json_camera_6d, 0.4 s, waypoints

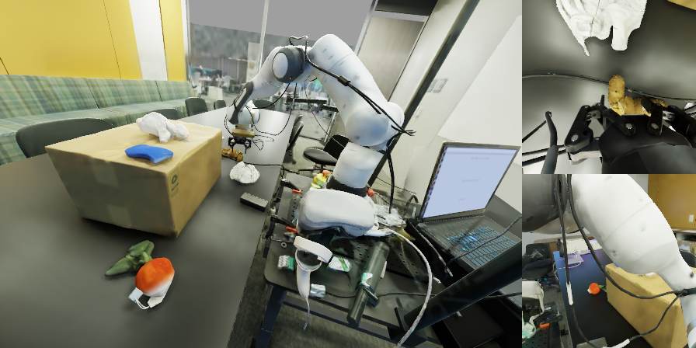R -149 -145 1121, -17 84 51, -98 -10 -16, 83. Camera 512, 15 -86 -49
{"arm": {"position": [-0.149, -0.145, 1.121], "rotation": [0.085, 0.527, -0.846, -0.983, -0.096, -0.159], "gripper": 0.083}}

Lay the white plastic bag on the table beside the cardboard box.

{"arm": {"position": [-0.140, -0.170, 1.097], "rotation": [0.159, 0.508, -0.847, -0.976, -0.049, -0.213], "gripper": 0.082}}
